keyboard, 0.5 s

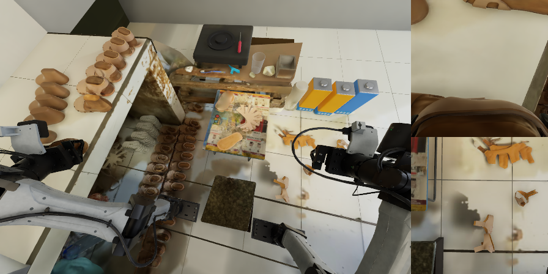R 326 480 114, 10 89 45, 97 0 -22, 98. L -452 371 140, -26 65 71, 96 14 23, 76. Camera 1036, -10 92 37, 99 11 0

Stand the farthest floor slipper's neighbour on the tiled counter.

L> a4 f12 s2 k2 x40
